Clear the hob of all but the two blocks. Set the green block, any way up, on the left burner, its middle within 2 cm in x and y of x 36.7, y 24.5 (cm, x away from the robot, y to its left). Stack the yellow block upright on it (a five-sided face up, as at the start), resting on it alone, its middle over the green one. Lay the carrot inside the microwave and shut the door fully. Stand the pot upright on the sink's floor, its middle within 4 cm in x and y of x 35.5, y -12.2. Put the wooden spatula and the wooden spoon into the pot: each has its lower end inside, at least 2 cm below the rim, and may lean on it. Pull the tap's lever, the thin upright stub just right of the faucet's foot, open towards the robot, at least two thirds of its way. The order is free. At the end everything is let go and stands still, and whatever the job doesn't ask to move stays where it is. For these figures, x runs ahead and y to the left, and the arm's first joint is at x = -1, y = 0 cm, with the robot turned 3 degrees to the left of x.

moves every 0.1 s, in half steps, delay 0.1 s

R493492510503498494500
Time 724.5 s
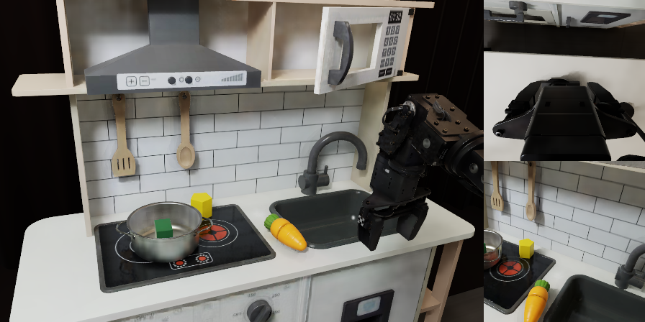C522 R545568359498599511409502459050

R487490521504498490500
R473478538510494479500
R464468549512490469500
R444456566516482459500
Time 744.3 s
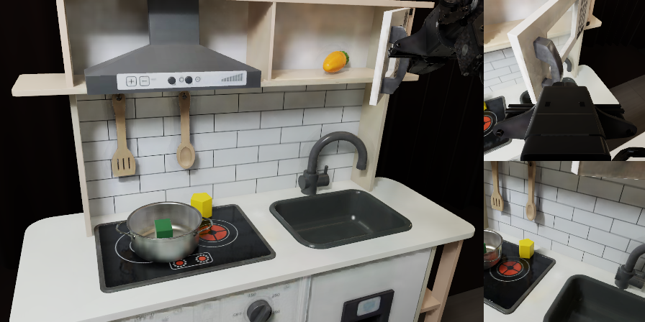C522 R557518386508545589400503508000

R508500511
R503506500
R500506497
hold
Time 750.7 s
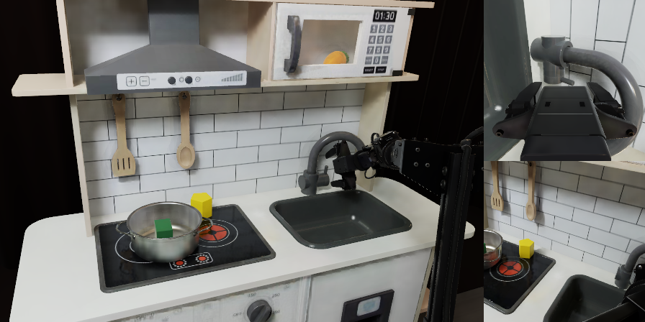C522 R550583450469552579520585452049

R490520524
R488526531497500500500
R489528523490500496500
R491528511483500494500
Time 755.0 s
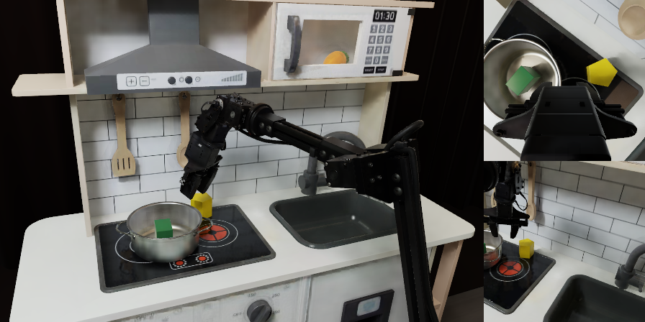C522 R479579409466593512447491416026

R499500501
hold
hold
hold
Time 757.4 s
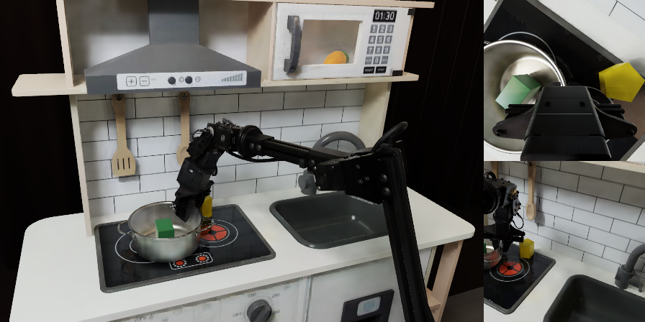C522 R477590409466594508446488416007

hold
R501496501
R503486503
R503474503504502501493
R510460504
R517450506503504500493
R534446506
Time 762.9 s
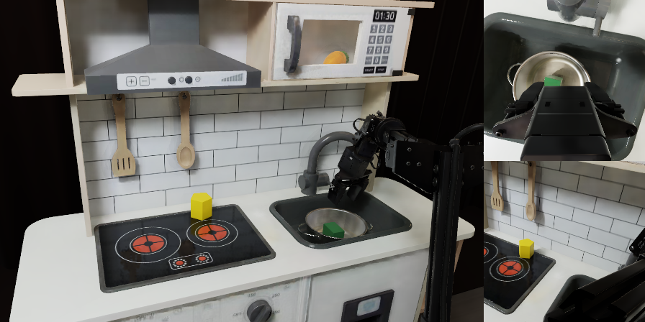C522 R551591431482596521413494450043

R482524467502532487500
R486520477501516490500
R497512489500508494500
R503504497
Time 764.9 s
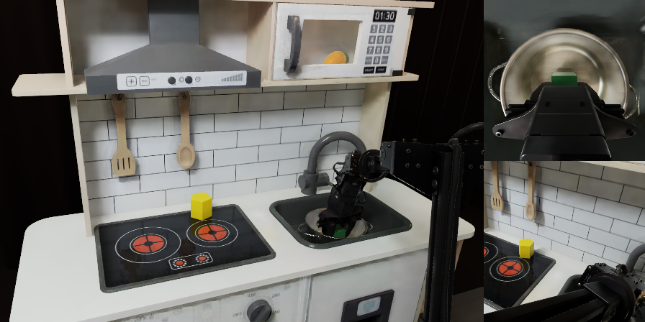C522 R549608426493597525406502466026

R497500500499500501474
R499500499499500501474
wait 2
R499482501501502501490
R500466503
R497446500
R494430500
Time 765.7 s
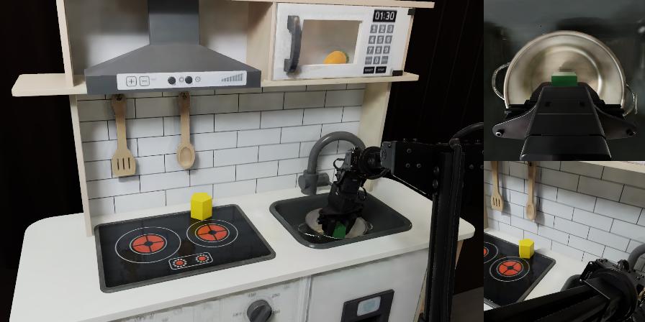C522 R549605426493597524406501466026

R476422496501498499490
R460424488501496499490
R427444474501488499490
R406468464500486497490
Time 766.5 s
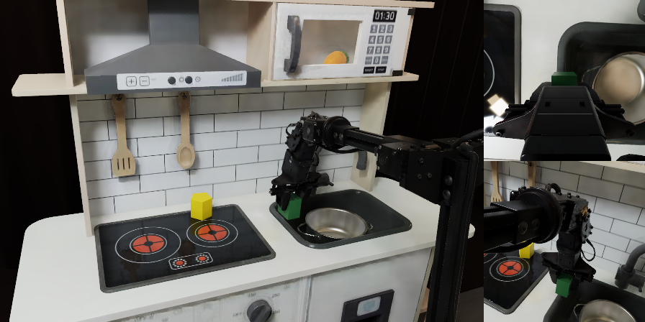C522 R521588417489597524409500457026

R367498457499478496490
R366498455499478496490
R366502452499480496490
R366502452500480497490
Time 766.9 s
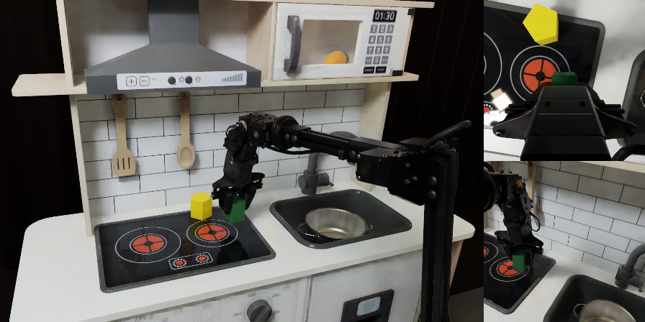C522 R495586409486596523415500447026

R372506452499480496490
R380508455499482496490
R407520465499486496490
R427532471499490496490
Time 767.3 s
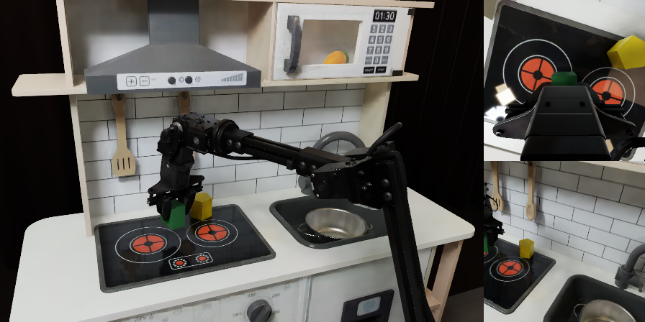C522 R470585401482596521422500437026

R461542480500494494490
R482548487500496494490
R493530496
R499518499
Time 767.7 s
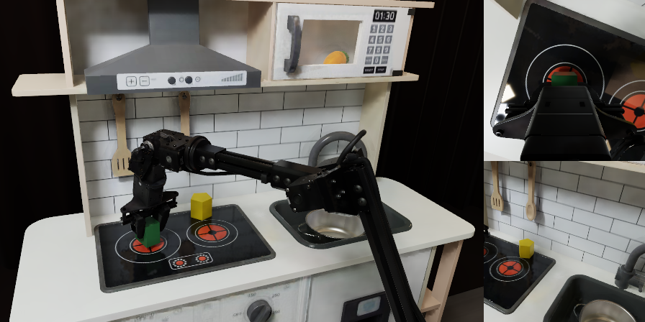C522 R463591397483597520425500434026

R503500503
R504490507501502501490
R506490506503502500520
R503498503501502499520
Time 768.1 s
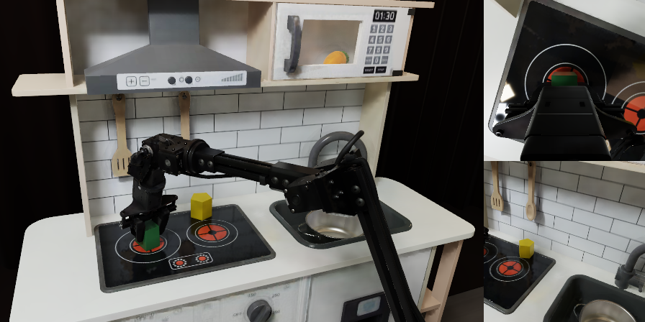C522 R463592397483597520425500434026

R501500501501500499517
hold
hold
hold
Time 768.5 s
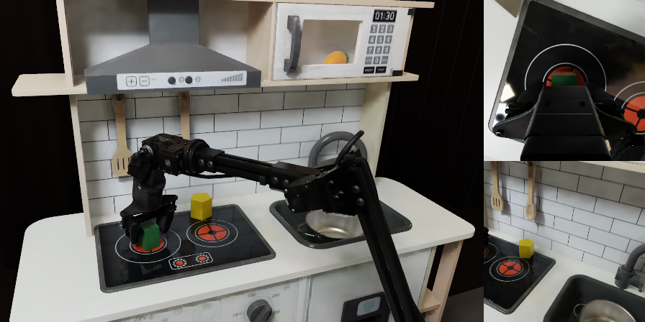C522 R463592397483597520425501434044

hold
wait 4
R501488499
R500474494
R506464497501500501500
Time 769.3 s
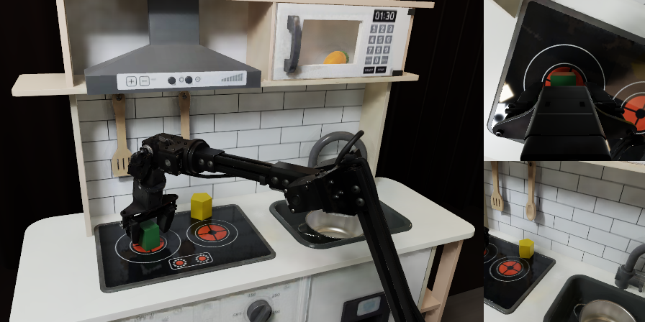C522 R463592397484597520425501434044

R508456500
R520442514504504504500
R528432526507508504500
R542434548511514509505
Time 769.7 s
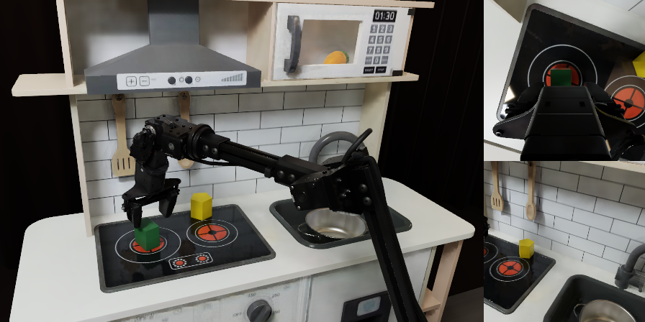C522 R465583398483596522424501436044

R548442565515516510505
R557474575515518510500
R563504581515520510500
R563528573514520509500
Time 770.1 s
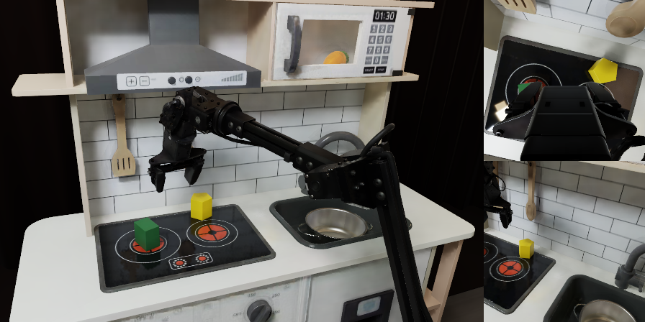C522 R474575411480592533416501445049

R559540566513520507500
R541532544508514506500
R527524530504510504500
R504512510501502501500
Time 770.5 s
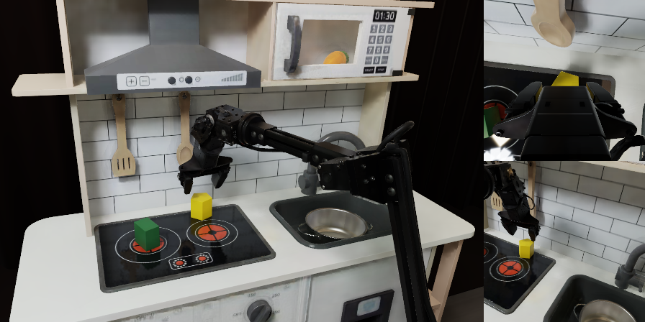C522 R483582422480589542411502454049

R494508497497498500500
R493504496
R496504499
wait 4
R499510499
R499520501
R497532503
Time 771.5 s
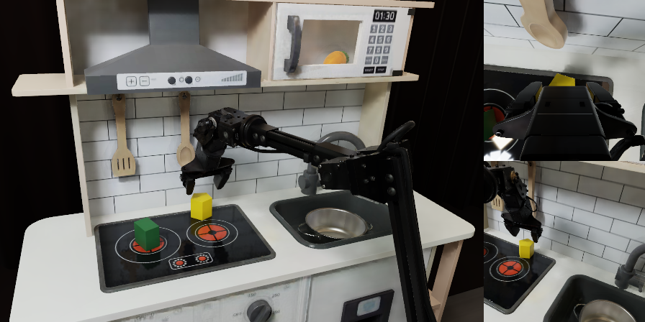C522 R484582423480588543411501455049

R499544504
R500548503
R501548504
R501534501
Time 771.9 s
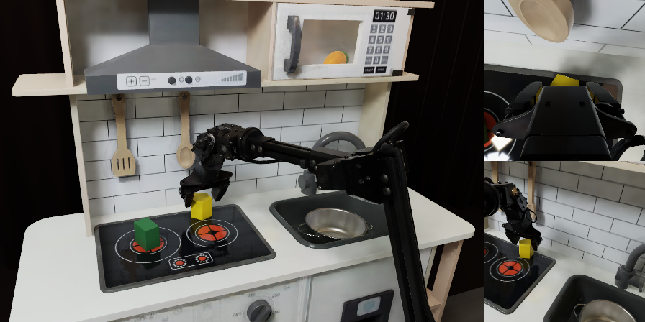C522 R483590423479588543411501454049

R501522501
R499502501500502500460
R499490501501502501460
R500490500501500501462
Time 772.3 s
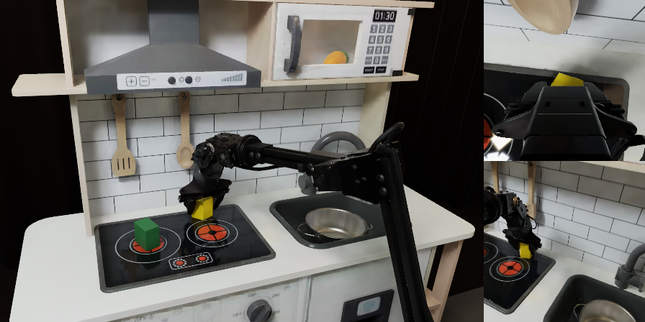C522 R482593424479588542411501454038

R500494500501500501462
R500496500500500500462
hold
hold
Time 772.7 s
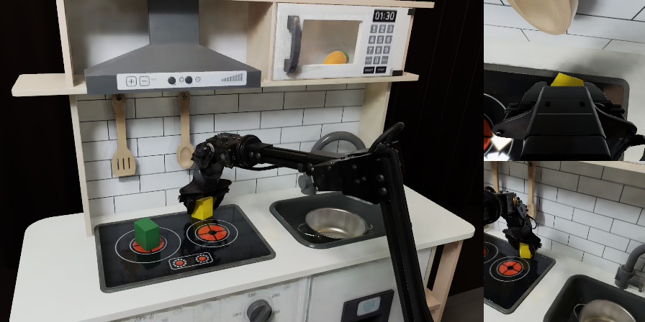C522 R482593424479588542411501454038

hold
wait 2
R497482497501500501490
R493468496501498501490
R482456481501494501490
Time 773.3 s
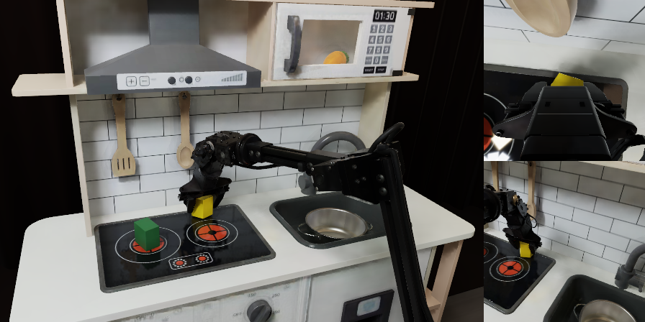C522 R482592424479588542411501454038

R472452466501490501490
R452446443503484503490
R440446425501480501490
R431456413501478501490
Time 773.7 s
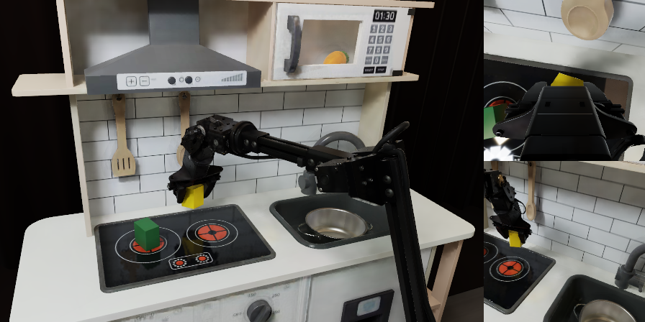C522 R477583416477589540414501448038

R427468409501476501490
R443490425503480500490
R457508442503484500490
R475518466501490501490
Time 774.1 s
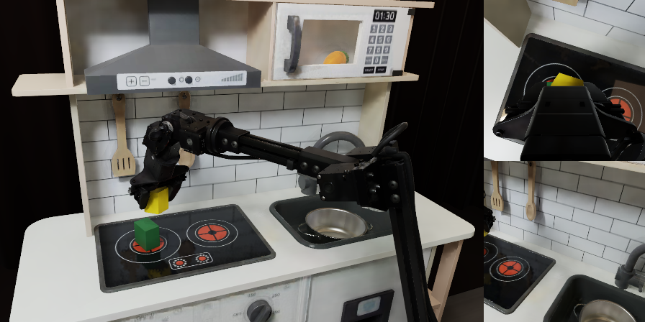C522 R464579400471588536423501436038

R485530481
R494522494
R497514497
R500502503
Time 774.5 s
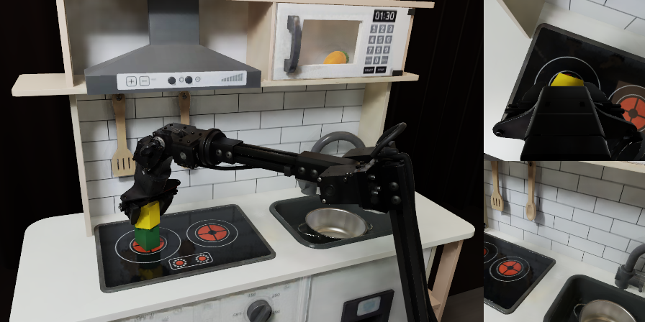C522 R462583397470588535424500434038

R503496506
R503496506501500499514
R503498503501500499512
R499498501503500500511
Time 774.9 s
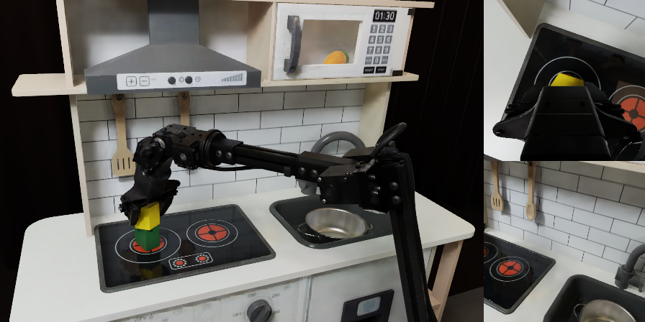C522 R462583397469588535424500434043

hold
hold
hold
R503500503
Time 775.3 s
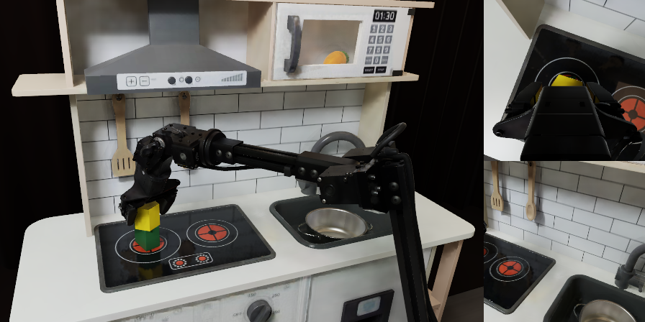C522 R462583397469588536424501434049

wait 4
R500490497
R501478493
R506466492503500503500
R507454490504502504500
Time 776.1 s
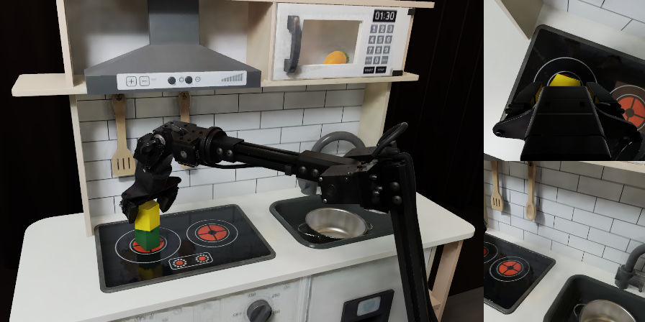C522 R463581397470588537424501435049

R501452496515504510500
R494452503527506516500
R481452515541508527486
R474458522551512532486
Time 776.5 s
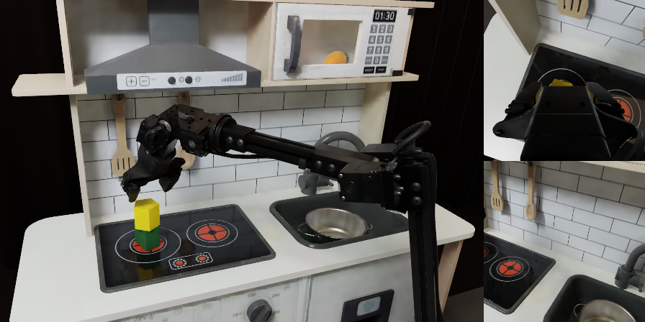C522 R463571399465578551421504439046

R473472524549512527492
R467482524548510526500
R469486522544508524500
R473486521542506523500
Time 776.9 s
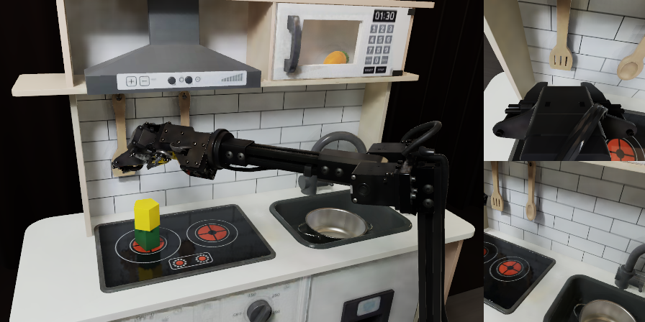C522 R459562405458544580413506451036

R474482522542510523500
R474476525544512524500
R476480524541512522500
R477482522538512522500
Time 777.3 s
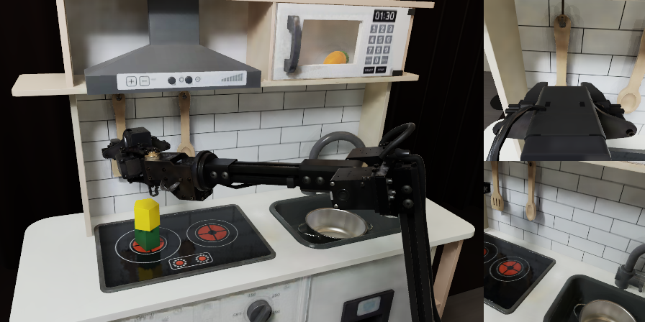C522 R455555410460508591408502460036

R483490517527508516500
R487502513517506509500
R494504506506502503500
R499506499
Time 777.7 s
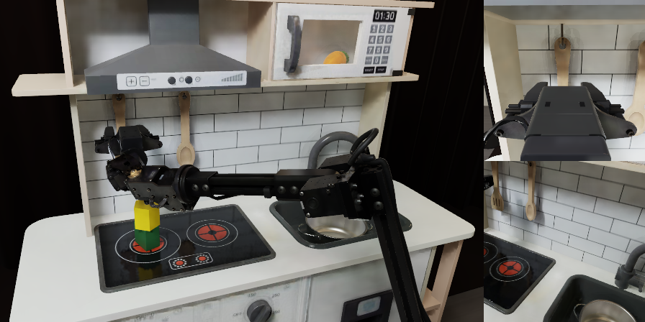C522 R452553413466488593406499465036

R501504499
hold
R499504499
R500504500
R499504499
R500504500
R499504499
R500504500
R499504499
R500504500
R499504499
R500504500
R499504499
R500504500
R499504499
R500504500
R499504499
R500504500
R499504499
R499504499
R499504499
R499504499
R499504499
R499504499
R499504499
R498506513499500499500
R496512524497500497500
R491512537
R487508547
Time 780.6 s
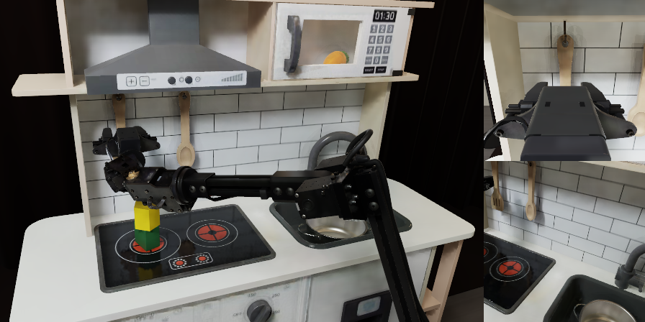C522 R451553414465488593407500464036

R490508549
R491510548
R493508535
R497508523
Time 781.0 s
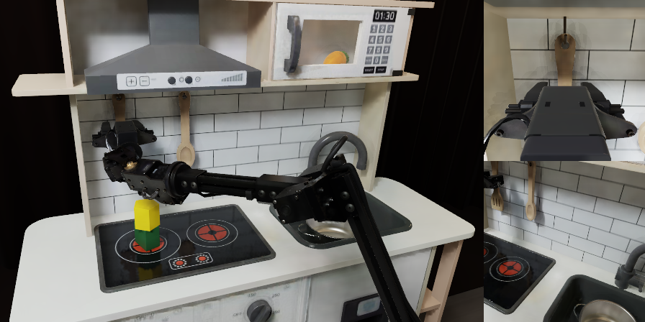C522 R448553422465487593406500465036

R497502506497500500464
R499496496499500499464
R500496497500500500478
R500498500500500500485
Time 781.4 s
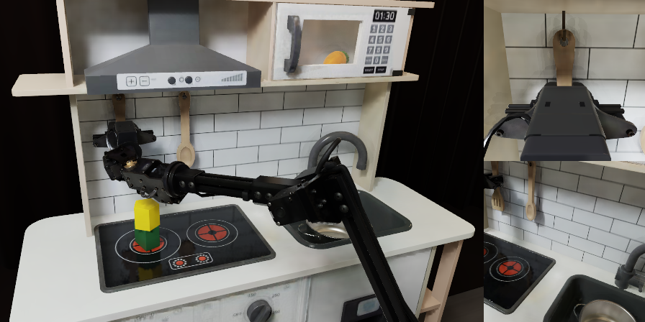C522 R448554424465488593406501465015

R501500501500500500485
R501498501500500500485
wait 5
R501500493493500499490
R500500486487498496490
R503494477476498493490
R506488472469498491490
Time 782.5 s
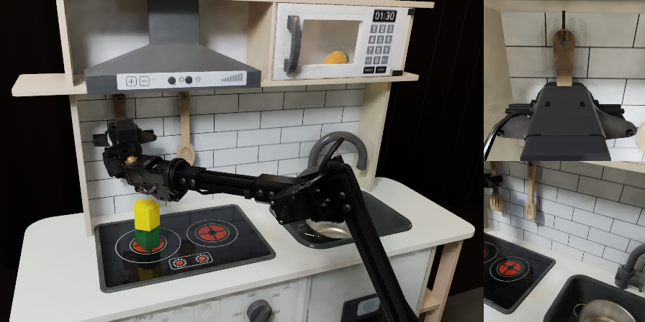C522 R448554423465495594406502465015

R507482468466500494490
R510482468466500491490
R512484466470502490490
R512480463473502493490
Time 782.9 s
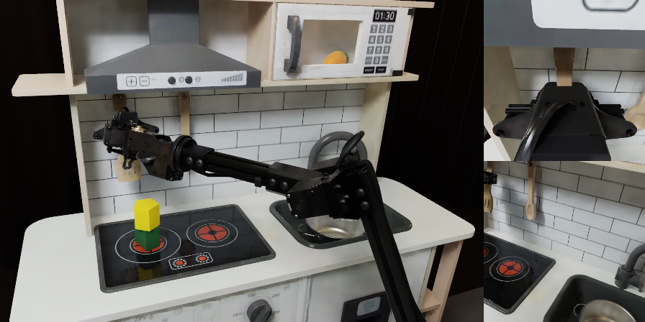C522 R450553418465521591407502464015

R517492458479502496490
R523504452483504497490
R554512455486516497490
R580514461489528497490
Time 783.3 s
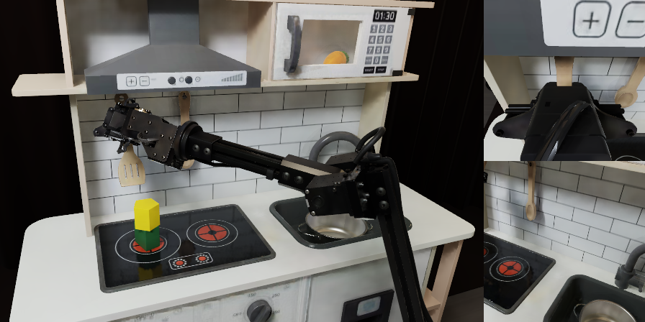C522 R454553410469535588406501467015

R612514485489542497490
R631514505489550500490
R636520524489552503490
R638524538490554504490
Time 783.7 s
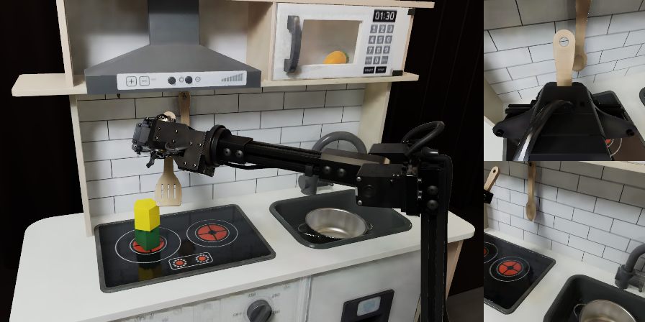C522 R475559407494545589400499494015

R637528542490554504490
R637530545490552504490
R635530544491552506490
R640532542489554506490
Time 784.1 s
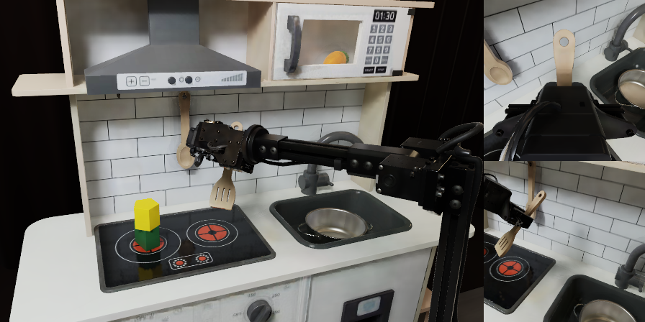C522 R500565416523550583404497528015

R637538542487554504490
R637544542486556503490
R635542544487556504490
R631538542489554506490
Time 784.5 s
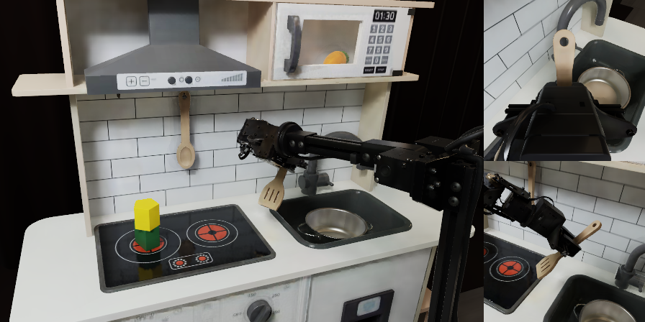C522 R526571424547557567419497559015

R630538541490552504490
R627544538490550504490
R600560530491536503490
R578570527494524500490
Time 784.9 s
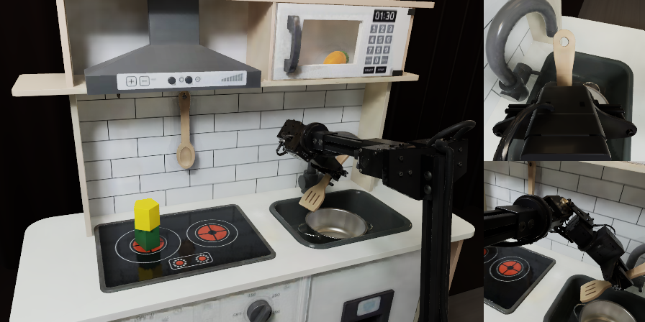C522 R550579432564562546442499581015

R542578514494512500490
R521582504496504499490
R511570500
R507556499
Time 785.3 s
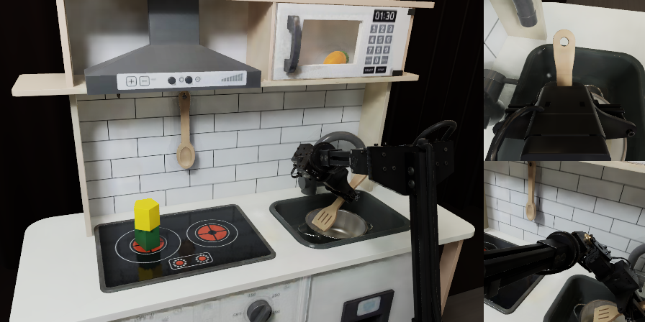C522 R557593436566564540448500586015

R506534500
R504520499
R504502501
R504490501501502501490
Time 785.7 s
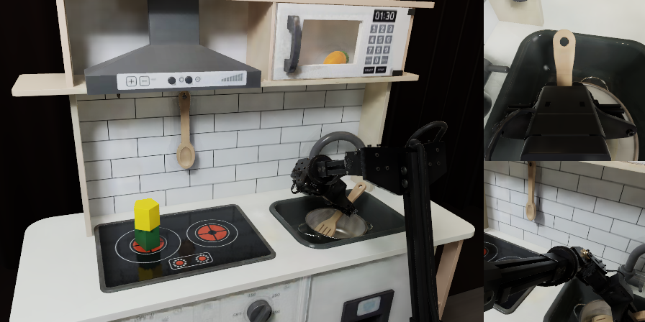C522 R557599435566564539448501586015

R503492500501502501514
R506496500500502500513
R503498500499500499510
hold
